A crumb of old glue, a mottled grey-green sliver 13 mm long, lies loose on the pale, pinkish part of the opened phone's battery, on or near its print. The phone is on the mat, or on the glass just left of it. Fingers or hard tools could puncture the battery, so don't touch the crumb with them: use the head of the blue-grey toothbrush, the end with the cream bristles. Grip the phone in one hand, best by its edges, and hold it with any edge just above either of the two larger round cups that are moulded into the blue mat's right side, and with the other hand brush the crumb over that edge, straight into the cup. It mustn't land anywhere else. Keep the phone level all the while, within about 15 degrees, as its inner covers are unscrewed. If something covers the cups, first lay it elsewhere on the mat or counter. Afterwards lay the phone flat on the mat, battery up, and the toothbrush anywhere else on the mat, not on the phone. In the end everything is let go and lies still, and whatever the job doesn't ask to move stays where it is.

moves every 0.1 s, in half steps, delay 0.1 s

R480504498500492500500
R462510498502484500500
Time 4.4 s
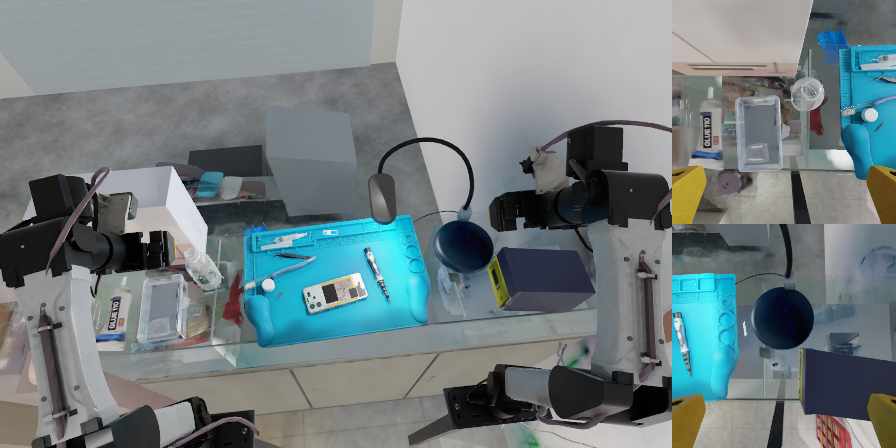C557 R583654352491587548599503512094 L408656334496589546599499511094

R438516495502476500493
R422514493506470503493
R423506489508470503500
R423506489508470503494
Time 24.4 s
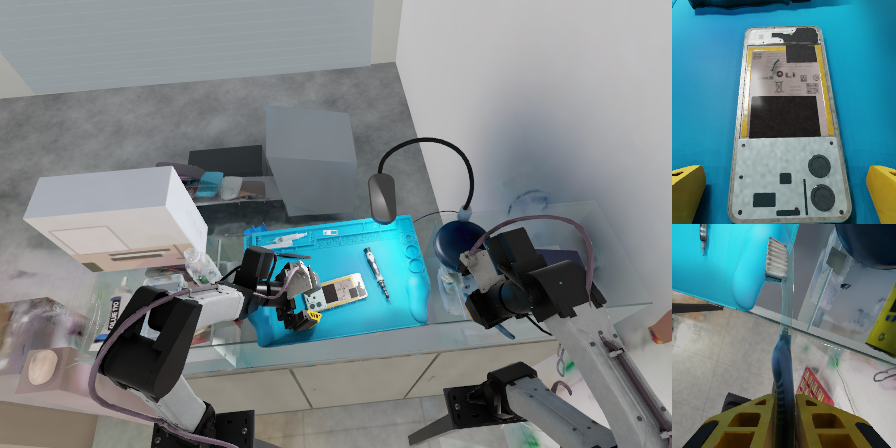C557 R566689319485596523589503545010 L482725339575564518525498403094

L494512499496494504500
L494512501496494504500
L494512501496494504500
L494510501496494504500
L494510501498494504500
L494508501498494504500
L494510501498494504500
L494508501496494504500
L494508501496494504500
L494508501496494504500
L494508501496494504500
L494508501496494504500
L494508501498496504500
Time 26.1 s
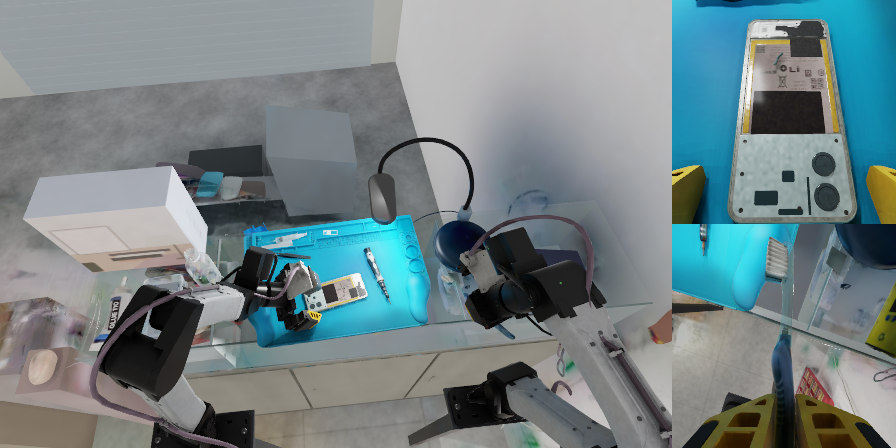C557 R566689319485596523589503545010 L482726340574565519527498404094

L498504498
L498504498
L498504498
L498504498
L498504498
L498504498
L498504498498498500462
L498504498498498500462
L498504496498500500482
L498504496498500500487
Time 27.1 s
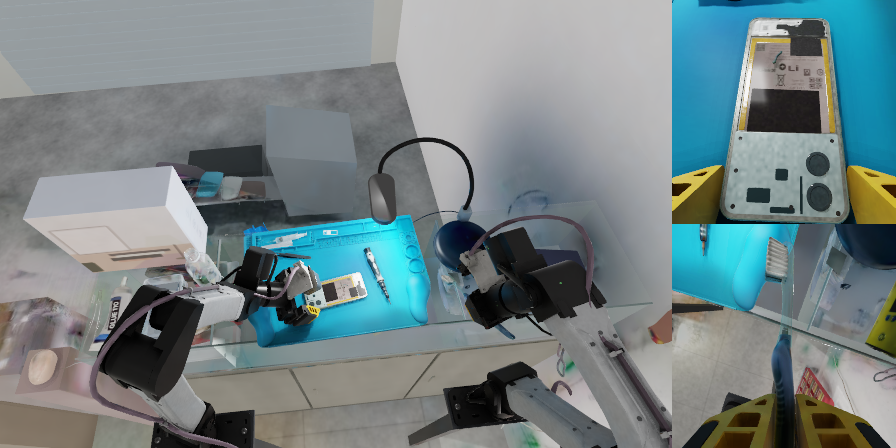C557 R566689319485596523589503545010 L481726340574565520528498404069

L498504496498500500487
L498504496498500500487
L498484496
L498464496
L503434494
L510406499
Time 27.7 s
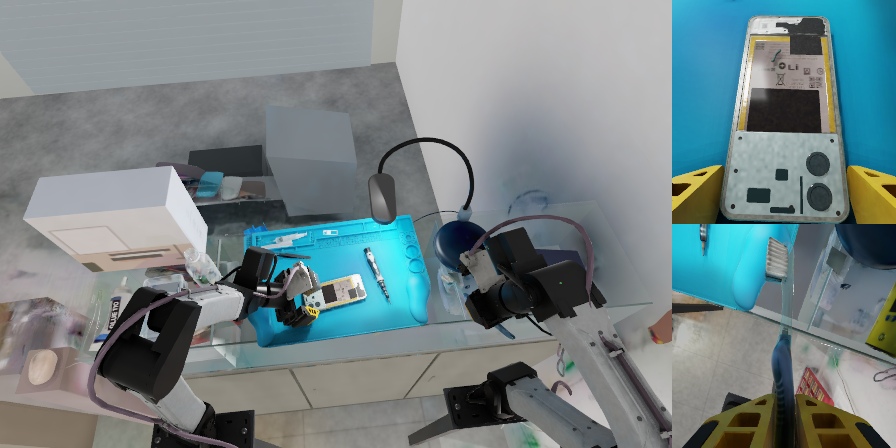C557 R566689319485596523589503545010 L480725337572568516528492404070

L515406512513500493490
L537400508519498490490
L551402492519494488490
L555408478515494490490
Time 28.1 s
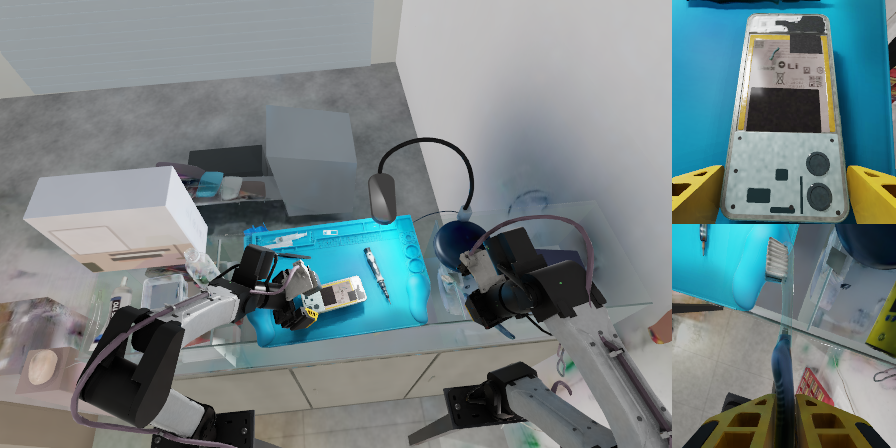C557 R566689319485596523589503545010 L483717334570569517529494405070

L559424472511490489490
L564444471507486491490
L568454469505484492490
L573462496505482492490
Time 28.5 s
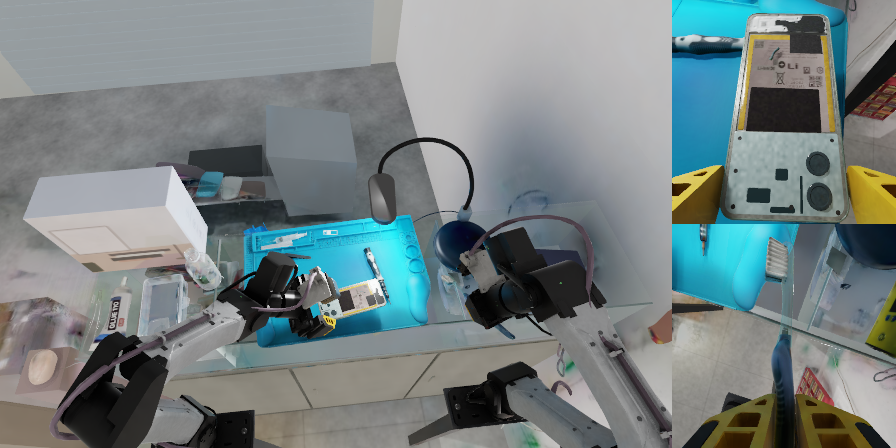C557 R566689319485596523589503545010 L494711326571568519530495405070

L578466525507482491490
L583470545507482491490
L588472558509484491490
L591466564511486489490
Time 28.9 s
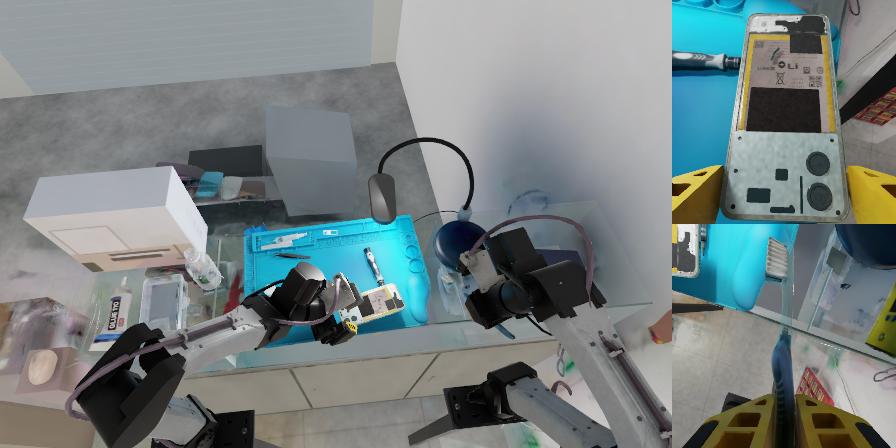C557 R566689319485596523589503545010 L505714327568570522536495407069

L593464567511488487490
L566460554511492487490
R504504504500496500491 L569460552511494487490
R507510511500494500491 L578460555511494487490
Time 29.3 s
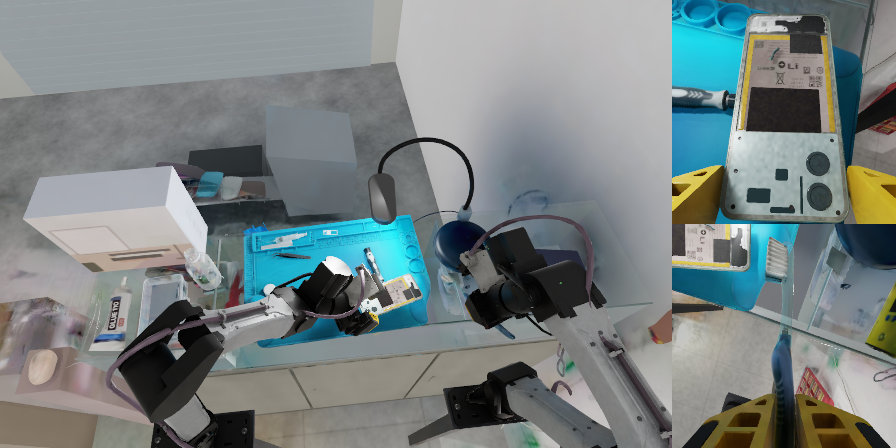C557 R566689319485596523589503545010 L515716333567570525539495408069

R507512513500492500491 L588460556513494487490
R506520517500488500491 L577466549511494487490
R502530518498486500491 L563468545511494487490
R500540518494484501491 L550472540511496487490
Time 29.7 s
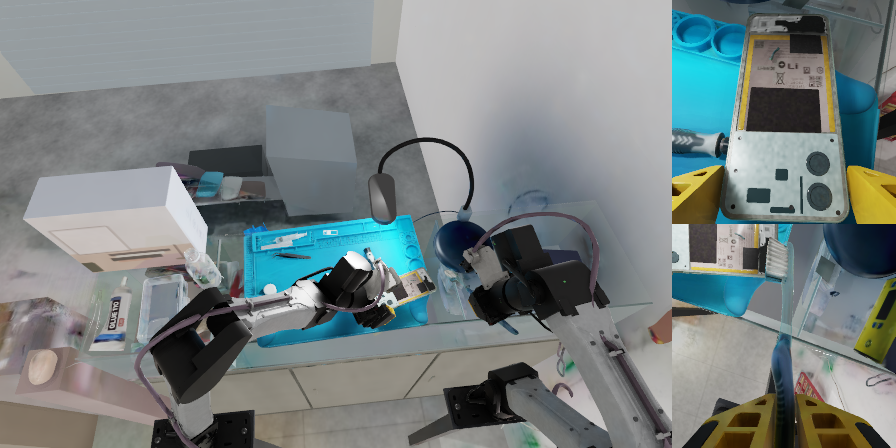C557 R568688323486595528588499547010 L525719337567570526541495409069

R496550514490486501491 L542474535511496487490
R491552509490488501491 L535474528511498487490
R487552507492492501491 L531472526511498487490
R490542499492494503491 L528468523511498489490
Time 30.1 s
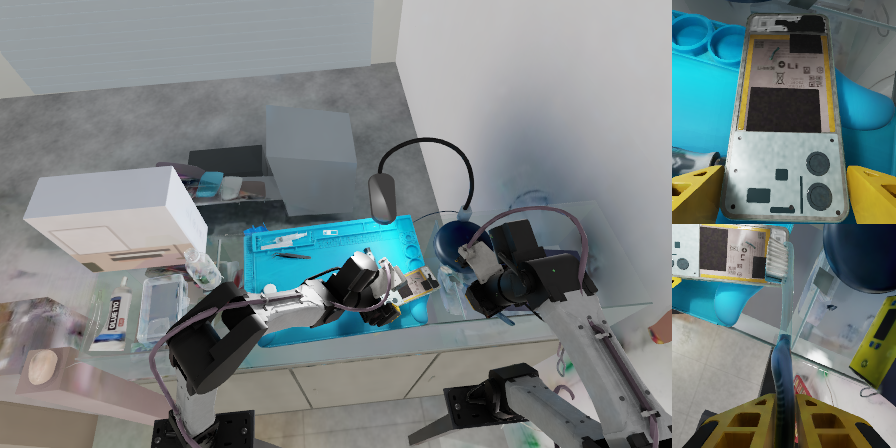C557 R568693327485595526586499551010 L527722339567569528542496409069

R490540497492496503491 L524470521511500489490
R488540499492496503491 L522472521511500491490
R486540498492496501491 L520474520509500491490
R489536493490496501491 L520472518509500491490
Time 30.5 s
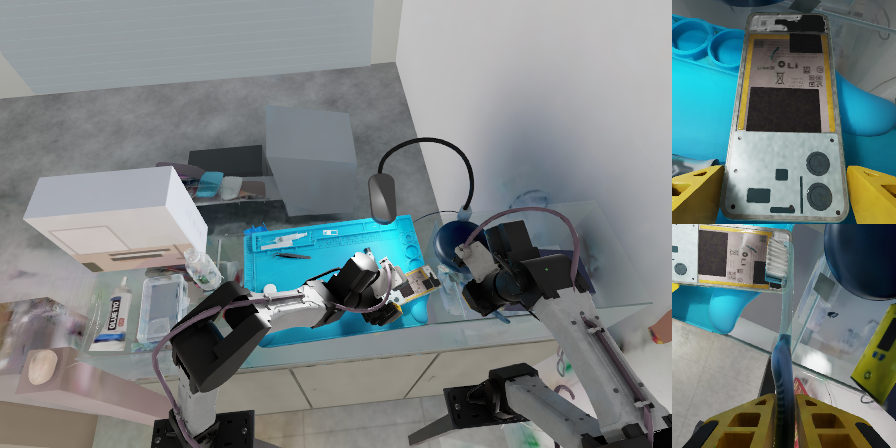C557 R567696329485595526586499551010 L528722340568568528542496409069

R489534493490498501491 L520474518509500491490
R491536495492500501491 L518474518509500493490
R490538497492500501491 L518474516509500493490
R491538495492500501491 L518474516509500493490
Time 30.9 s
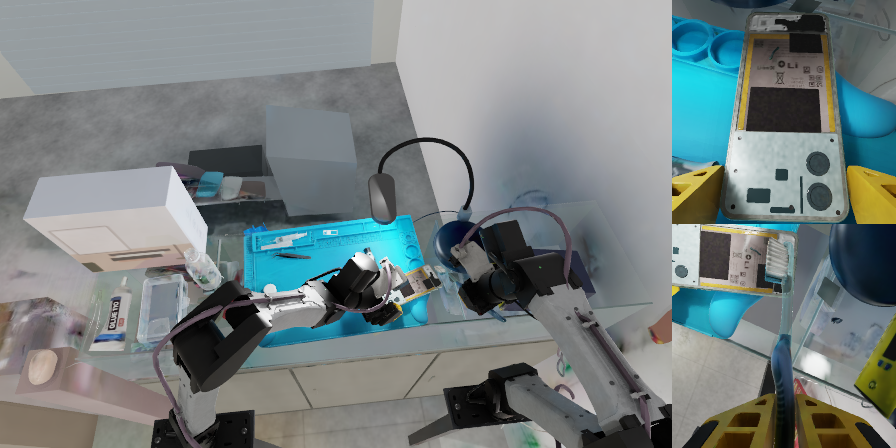C557 R566698330484595526585500552010 L528722340568568529542496409069

R493534493490500501491 L518476516509500493490
R495530489490500501491 L518474516509500493490
R497526490492500501491 L516476516509500493490
R497524490492500501491 L516474516509500493490
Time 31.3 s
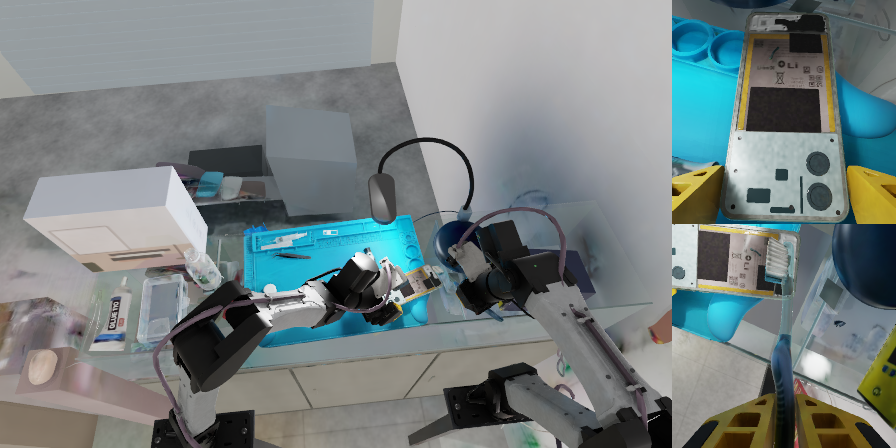C557 R566699330484596525585500553010 L528722340568568529542496409069

R497524490492500501491 L516476516509500493490
R497524490492500501491 L516476516509500493490
R497524490492500501491 L516474516509500493490
R495524489492500501491 L516474516509500493490
R497518490494500501491 L516476516509500493490
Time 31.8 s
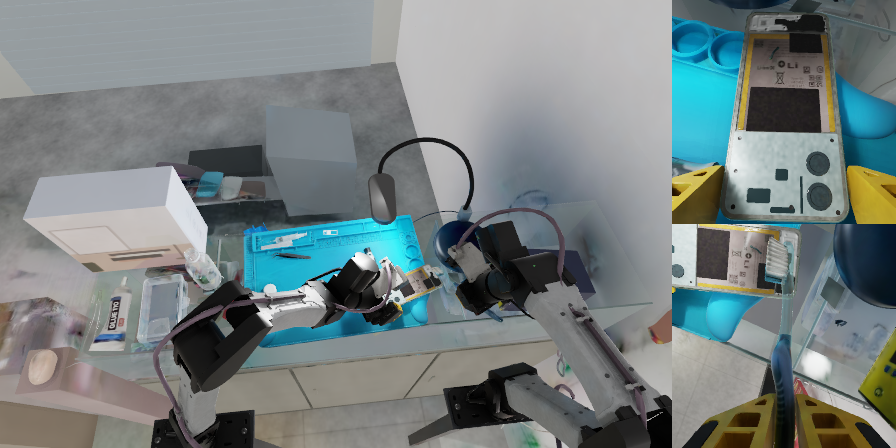C557 R566701330485596523585501553010 L528722340568567529542496409069

R495510493 L516474516509500493490
R494506495 L516474516507500493490
R494506495 L516474516507500493490
R494506495 L516474516507500493490
R494506495 L516474516507500493490
R494506495 L516474516507500493490
